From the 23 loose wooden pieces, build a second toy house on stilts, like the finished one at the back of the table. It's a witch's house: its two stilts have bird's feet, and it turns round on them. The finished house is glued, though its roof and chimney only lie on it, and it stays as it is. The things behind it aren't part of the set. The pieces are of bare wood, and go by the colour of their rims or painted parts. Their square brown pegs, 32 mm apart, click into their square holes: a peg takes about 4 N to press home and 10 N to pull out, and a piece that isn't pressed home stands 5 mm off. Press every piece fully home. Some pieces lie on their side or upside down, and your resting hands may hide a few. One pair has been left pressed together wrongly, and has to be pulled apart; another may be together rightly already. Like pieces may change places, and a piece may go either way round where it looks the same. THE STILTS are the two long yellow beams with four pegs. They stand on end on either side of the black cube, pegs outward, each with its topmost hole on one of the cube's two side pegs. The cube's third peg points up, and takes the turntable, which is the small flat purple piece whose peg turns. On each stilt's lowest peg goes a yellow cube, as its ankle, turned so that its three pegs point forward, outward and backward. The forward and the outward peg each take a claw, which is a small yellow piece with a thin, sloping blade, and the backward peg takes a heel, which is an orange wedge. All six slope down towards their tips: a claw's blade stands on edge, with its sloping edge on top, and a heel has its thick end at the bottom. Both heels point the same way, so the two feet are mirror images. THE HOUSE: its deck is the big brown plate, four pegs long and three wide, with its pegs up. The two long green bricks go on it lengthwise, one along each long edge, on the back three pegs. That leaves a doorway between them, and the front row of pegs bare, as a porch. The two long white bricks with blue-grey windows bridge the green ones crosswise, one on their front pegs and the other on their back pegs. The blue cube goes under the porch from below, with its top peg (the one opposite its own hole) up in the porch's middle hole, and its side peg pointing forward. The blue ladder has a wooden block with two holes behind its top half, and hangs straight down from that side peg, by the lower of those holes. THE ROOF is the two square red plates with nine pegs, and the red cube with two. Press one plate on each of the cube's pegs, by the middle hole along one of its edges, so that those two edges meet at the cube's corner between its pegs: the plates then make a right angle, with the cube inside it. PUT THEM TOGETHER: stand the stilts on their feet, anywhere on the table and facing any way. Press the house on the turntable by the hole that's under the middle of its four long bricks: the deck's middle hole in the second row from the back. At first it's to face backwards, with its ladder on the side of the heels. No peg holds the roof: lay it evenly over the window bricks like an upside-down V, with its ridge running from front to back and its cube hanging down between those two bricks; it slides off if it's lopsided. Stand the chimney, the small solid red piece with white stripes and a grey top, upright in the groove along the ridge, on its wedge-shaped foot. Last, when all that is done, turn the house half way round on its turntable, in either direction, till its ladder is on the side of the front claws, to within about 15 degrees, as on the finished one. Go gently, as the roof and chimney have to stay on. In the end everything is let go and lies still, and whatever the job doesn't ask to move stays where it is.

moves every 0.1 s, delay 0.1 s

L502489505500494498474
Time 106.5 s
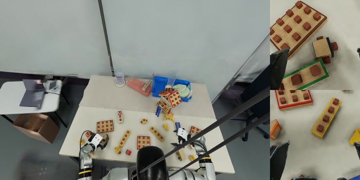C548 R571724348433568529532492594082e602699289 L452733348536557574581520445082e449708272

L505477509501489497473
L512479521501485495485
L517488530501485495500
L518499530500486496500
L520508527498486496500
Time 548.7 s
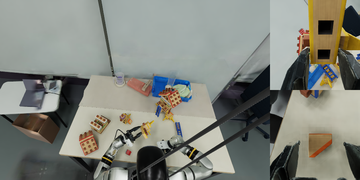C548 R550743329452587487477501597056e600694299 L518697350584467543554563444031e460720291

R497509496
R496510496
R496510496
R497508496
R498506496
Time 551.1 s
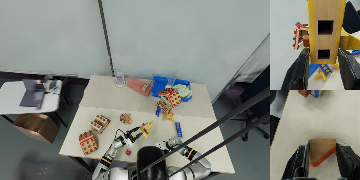C548 R548746329452587487477502597031e599697300 L518699349584473547553557437031e458719289

R499502497 L500499496479501497490
R499502497 L500499496479501497490
R499502497 L500500496478502497490
R499502497 L500500495478503497490
R499502497 L500500495478505496490
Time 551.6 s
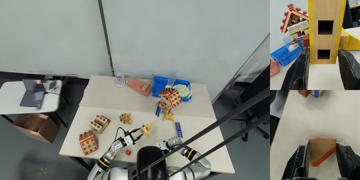C548 R548746329452587487477502597031e599697300 L518700347584487553554532422031e454715287

R499502497 L500500495479505495490
R499502497 L500499495479506495490
R499502497 L500500495480506495490
R499491498 L500499495480507494490
R499480498499500501490 L500499495480507494490
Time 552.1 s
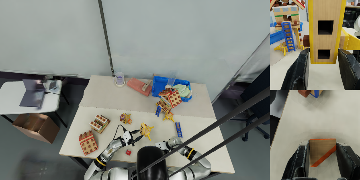C548 R548746329452587487478502597031e599696300 L518701345588499548548502412031e450711288

R500472501500499509490 L500499496480508494490
R499469506503499518490 L499500496480508493490
R499469509504498524490 L499500497481509492490
R500469511505499524490 L498500497481509492490
R501468512505499524490 L499499497482509492490
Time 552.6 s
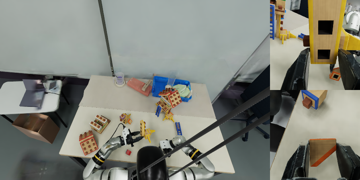C548 R549737329438577487477498597031e601694296 L518702343593503536536471411031e449708291

R502468511505499524490 L499501495481510491490
R502468512505499525490 L499500495482510491490
R501468512505499525490 L499500496482511490490
R499469513505500524490e497505505 L499499496483511490490
R496469512504500524490e497504508 L499500497483511489490
